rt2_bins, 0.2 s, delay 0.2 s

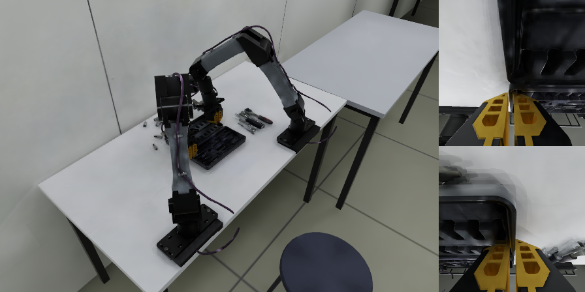R 287 -140 22, -35 2 -94, -2 -100 -1, 4. L 215 84 31, -38 4 -92, -2 -100 -3, 4. Camera -422 658 854, 48 -56 -67, -75 -66 0

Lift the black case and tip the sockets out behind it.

0 116 132 130 128 128 129 255 116 133 130 129 128 128 255
